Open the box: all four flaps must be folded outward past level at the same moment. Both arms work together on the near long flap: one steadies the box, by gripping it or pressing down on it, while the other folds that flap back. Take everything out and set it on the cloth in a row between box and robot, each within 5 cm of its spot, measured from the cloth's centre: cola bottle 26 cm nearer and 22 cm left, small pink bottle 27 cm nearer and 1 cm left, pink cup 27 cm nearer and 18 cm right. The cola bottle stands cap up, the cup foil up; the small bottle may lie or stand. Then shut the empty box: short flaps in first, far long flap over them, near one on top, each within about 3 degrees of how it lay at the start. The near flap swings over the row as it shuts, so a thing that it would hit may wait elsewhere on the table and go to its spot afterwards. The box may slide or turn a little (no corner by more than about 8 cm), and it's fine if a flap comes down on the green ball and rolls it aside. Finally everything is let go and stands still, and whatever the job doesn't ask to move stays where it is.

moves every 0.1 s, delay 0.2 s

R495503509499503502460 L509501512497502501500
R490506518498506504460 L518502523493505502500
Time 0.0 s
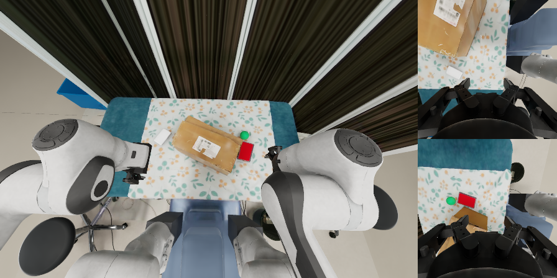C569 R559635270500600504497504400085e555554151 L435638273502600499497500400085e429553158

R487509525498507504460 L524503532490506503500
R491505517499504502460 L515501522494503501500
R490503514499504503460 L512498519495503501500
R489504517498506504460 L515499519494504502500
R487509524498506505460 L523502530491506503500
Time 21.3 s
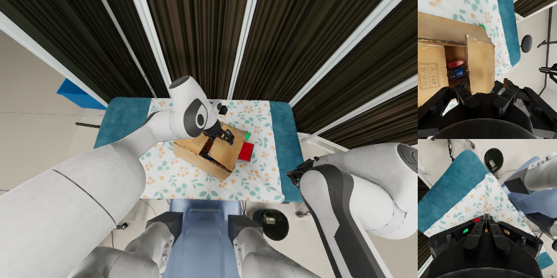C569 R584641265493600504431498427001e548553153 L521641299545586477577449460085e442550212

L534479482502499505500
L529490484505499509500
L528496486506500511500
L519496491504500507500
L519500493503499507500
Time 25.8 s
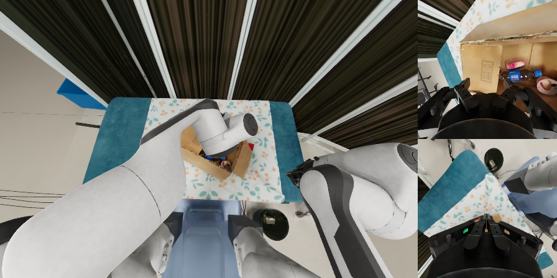C569 R584641266493600504431498427001e548553153 L494659313456587522577549460085e449553219

hold
L498510499
L496519499
L493525500
L493522503
L492518504
L492518504
L490517506
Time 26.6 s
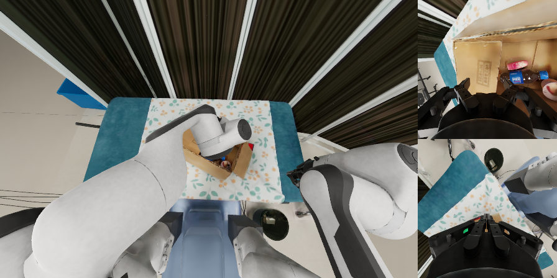C569 R584641266493600504431498427001e548553153 L491669313456587522577550460085e450554222

L490515506
L491502505
L493492504
L495476503
L496469501
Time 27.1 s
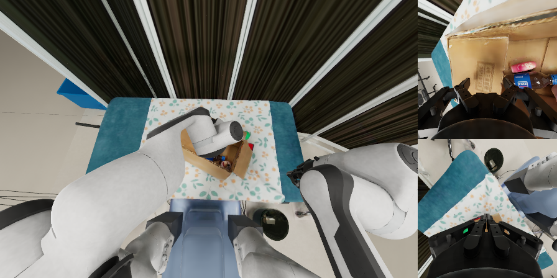C569 R584641266493600504431498427001e548553153 L486673316456587523577550460085e449555223

L493462502
L491461502
L483457506
L477452509
L471453514
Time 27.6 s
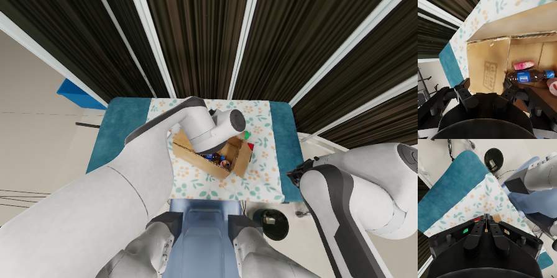C569 R584641266493600504431498427001e548553153 L483654317456587523577550461085e445551215

L468459515
L468474515500499498500
L471483513500498495500
L473488511500497494500
L483492506500498496500
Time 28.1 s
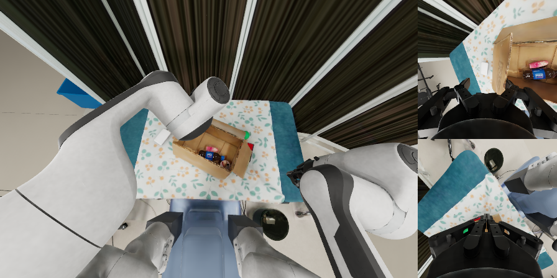C569 R584641266493600504431498427001e548553153 L467635325458588522579548462085e440548208

L482496507501498494500
L478500510501496491500
L464499514501495489500
L478499508501498493500
L485503506501498493500
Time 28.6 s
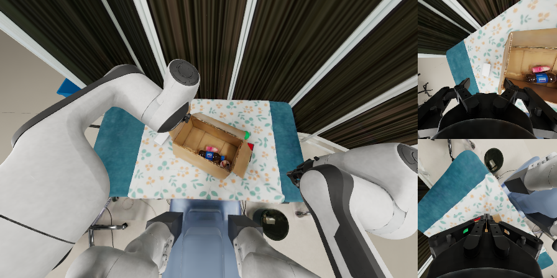C569 R584641266493600504431498427001e548553153 L452633331468593521588537470085e437548207

L481508508501495490500
L467509514502495488500
L494511503501497491500
L529512491501498494500
L540511487501498496500
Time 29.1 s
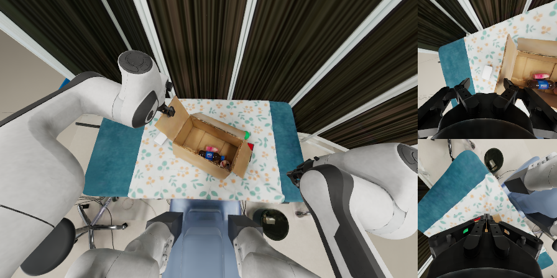C569 R584641266493600504431498427001e548553153 L442636335482596521595523477085e434548207

L528509489501498496500
L524508489500498496500
L533508487500499496500
L524505490
L519505492501498498500
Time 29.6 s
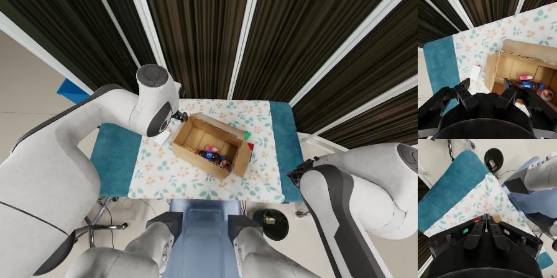C569 R584641266493600504431498427001e548553153 L462642329488597521597516479085e436548206

L523506491501498497500
L535509486501499496500
L523506490500499497500
L518505493501498498500
L524506491501498497500
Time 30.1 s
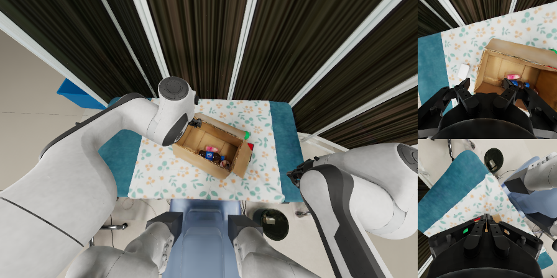C569 R584641266493600504431498427001e548553153 L475645324492597522598512482085e437548205

L535510487501499496500
L522507491
L518506494500499498500
L525507492500498497500
L536510488500498496500
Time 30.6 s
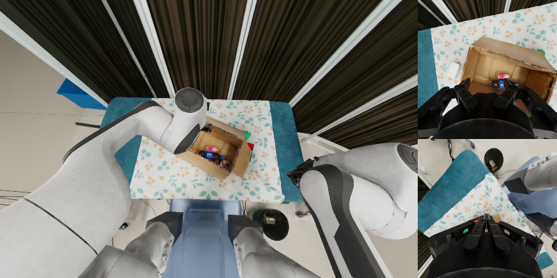C569 R584641266493600504431498427001e548553153 L486648320496597523598508484085e439548205

L523507492
L517509494501499498500
L522514493501498497500
L532520488501498496500
L520513494500499497500
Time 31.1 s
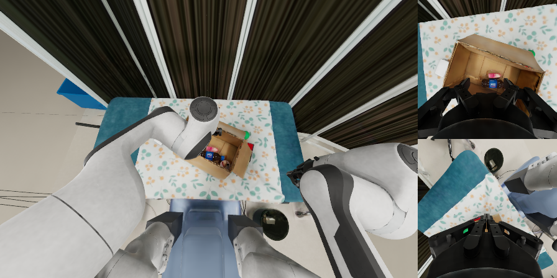C569 R584641266493600504431498427001e548553153 L500653314501597524599502487085e441548207

L507517499
L503527500
L509538497
L508524498
L502519501
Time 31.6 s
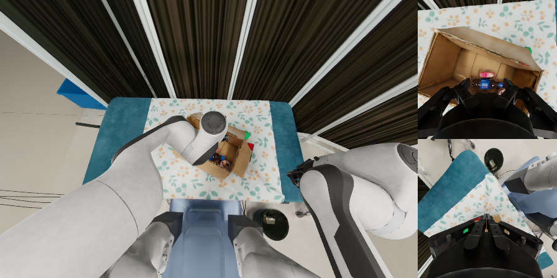C569 R584641266493600504431498427001e548553153 L507664312503597523599500488085e444550212

L499524501
L499536501
L501527501
L500516502
L500513501
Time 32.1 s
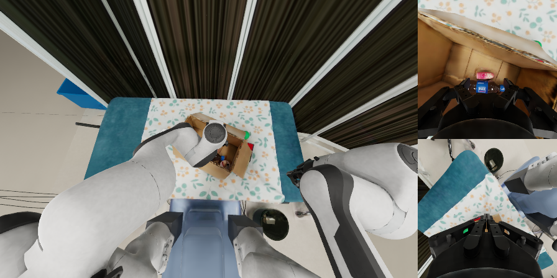C569 R584641266493600504431498427001e548553153 L508681311503597523599499488085e448554222

L500518501
L500517501
L500510501
L501507501
L501507501
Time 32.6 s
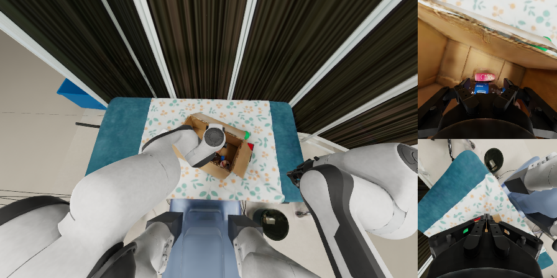C569 R584641266493600504431498427001e548553153 L508688312503597523599500488085e449557226

L500508501
L500507501
L500507501
L501505501
L501502501
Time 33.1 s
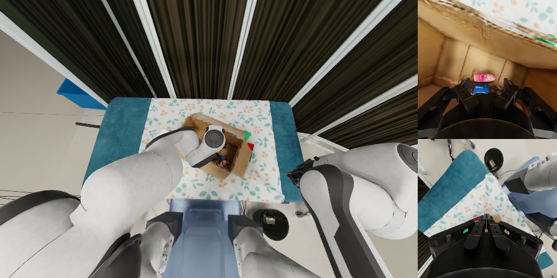C569 R584641266493600504431498427001e548553153 L508691311503597523599500488085e450558228

hold
hold
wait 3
L497513502500499500500
L495523503500498500500
L497522502
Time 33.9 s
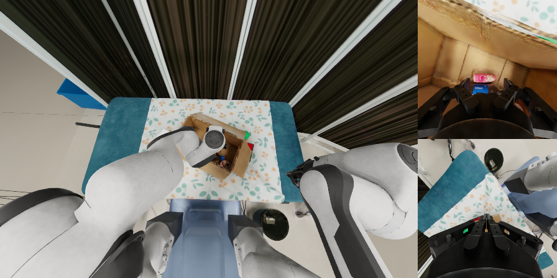C569 R584641266493600504431498427001e548553153 L507693312503597524599500489085e451559230

L500515502
L499511502
L499515501500499500500
L500513501
L501507502
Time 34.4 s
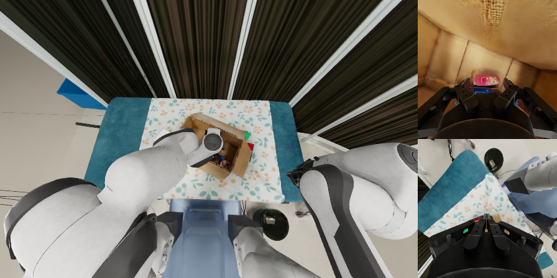C569 R584641266493600504431498427001e548553153 L506703312502597523600500491085e454563234

L501505501
L500509500
L501510500
L500508501
L500507502
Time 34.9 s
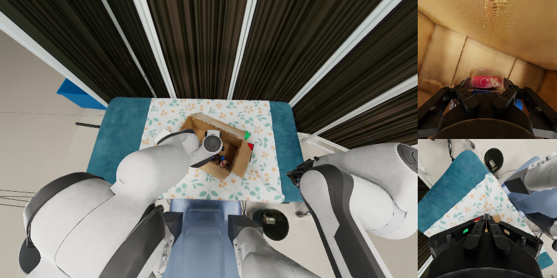C569 R584641266493600504431498427001e548553153 L506707312502597523600500491085e456565237

L501504501
L501502501
hold
hold
hold
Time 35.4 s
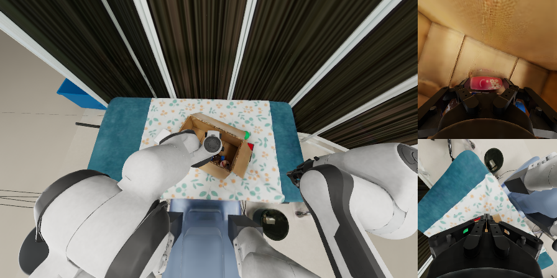C569 R584641266493600504431498427001e548553153 L506708313502597523600500491085e457566238

hold
L500500499500500500460
L500500499500500500460
L500500499500500500460
L500501500500500500460
L500501500500500500460
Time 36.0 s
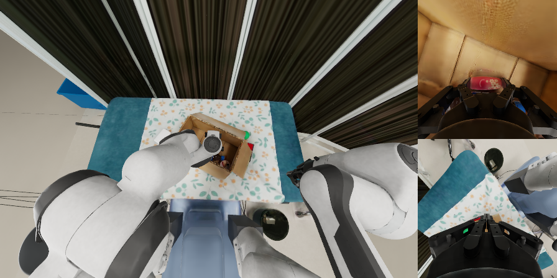C569 R584641266493600504431498427001e548553153 L506708313502597524600500491074e457566238

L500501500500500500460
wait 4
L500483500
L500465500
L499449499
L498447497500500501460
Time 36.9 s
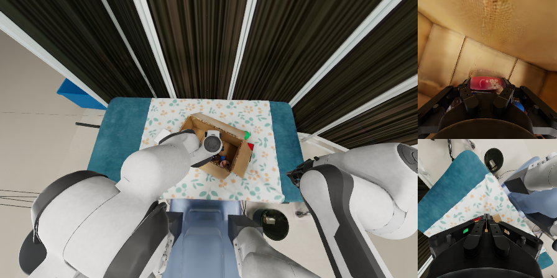C569 R584641266493600504431498427001e548553153 L506705313503597524600499491073e456565236

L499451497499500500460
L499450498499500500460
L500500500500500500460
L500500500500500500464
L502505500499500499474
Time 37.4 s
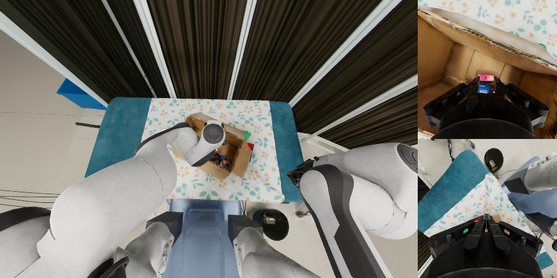C569 R584641266493600504431498427001e548553153 L506679313502597525600501491026e448554222

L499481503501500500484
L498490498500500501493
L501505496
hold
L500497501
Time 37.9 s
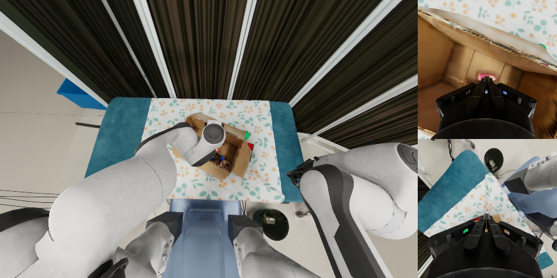C569 R584641266493600504431498427001e548553153 L506682313502597524600500491001e448554222

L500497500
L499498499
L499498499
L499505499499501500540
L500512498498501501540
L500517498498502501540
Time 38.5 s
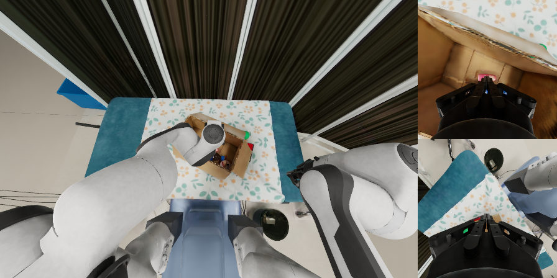C569 R584641266493600504431498427001e548553153 L506682313503597524600500491003e448555223

L502516500498502500540
L501514500498501500540
L501515500498501501540
L501515500498502501540
L501515500498502500534
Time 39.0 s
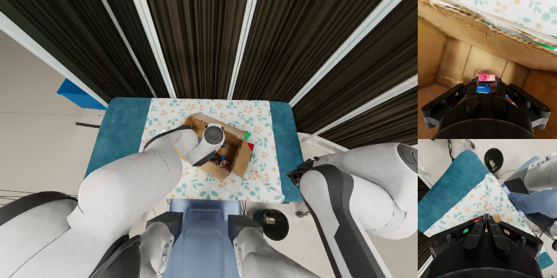C569 R584641266493600504431498427001e548553153 L506691312502598520599501489051e451558229

L501515500498502500525
L500516500498501500516
L501517500499501500506
L501515501
L501512501
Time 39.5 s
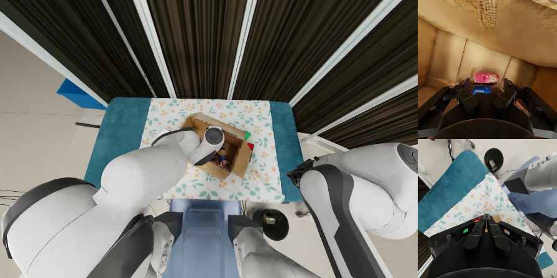C569 R584641266493600504431498427001e548553153 L507701312501599517599501486085e453562234

L501505501
L500503501
L500504501
L500507501
L501507501
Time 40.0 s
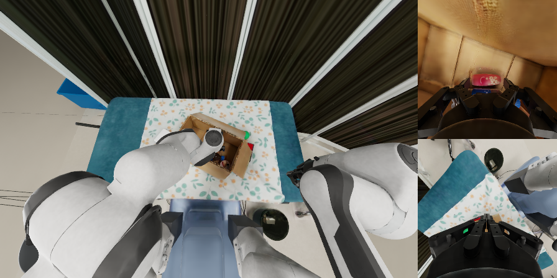C569 R584641266493600504431498427001e548553153 L507705312501599517599501486085e455565237

L501505501
L501505501
L501503501
hold
L500497501
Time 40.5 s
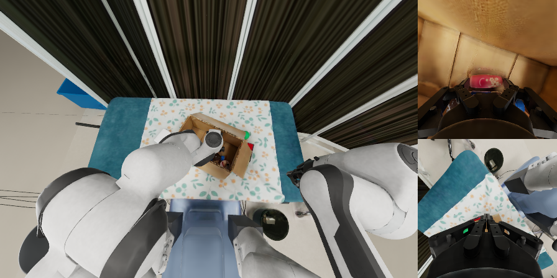C569 R584641266493600504431498427001e548553153 L507709312502599517599501486085e456567239

L500497500
hold
hold
hold
hold
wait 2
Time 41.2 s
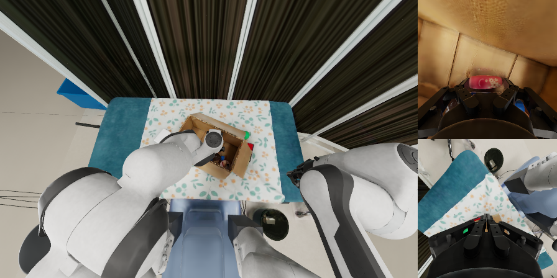C569 R584641266493600504431498427001e548553153 L507709312502599517599501486085e456567239

hold
hold
L500500500500500500460
L500500500500500500460
L500500500500500500460
L500501500500500500460
